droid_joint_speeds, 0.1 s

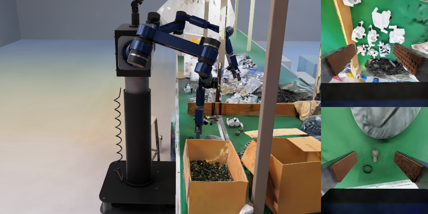R joints -18 80 -74 76 65 91, 318 -102 20, 0 -1 -100, -20 -98 0, 75. L joints 8 28 -76 85 -57 -40, 613 435 216, 32 -2 -95, -18 98 -8, 74. Torso joints 89. Base. Camera 165 -1905 860, -3 94 -34, 100 4 0

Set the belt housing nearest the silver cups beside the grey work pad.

[0.14, -0.04, -0.10, 0.19, 0.04, -0.07, 0.00, 0.00, 0.00, 0.00, 0.00, 0.00, 0.00, 0.00, 0.000, 0.000, 0.000, 0.00]
